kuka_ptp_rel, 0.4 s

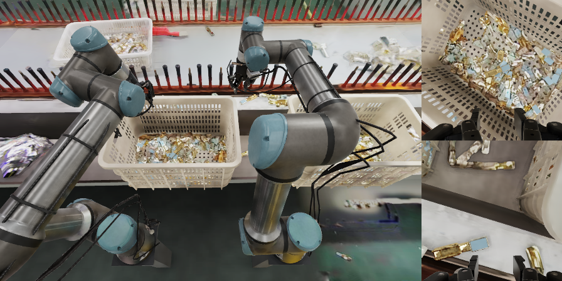R joints 92 -74 81 -99 -88 -16, 607 -141 265, 2 4 -100, -31 95 3, 45. L joints 67 -110 105 -97 -98 -57, 403 238 371, 14 -21 -97, -53 81 -25, 45. Camera -152 -1 977, 56 0 -83, -1 -100 0

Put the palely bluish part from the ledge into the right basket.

R: PTP_REL {A1 5.60, A2 4.80, A3 0.60, A4 -6.80, A5 -0.46, A6 -2.28}
R: GRIP(44.9)
L: GRIP(44.9)
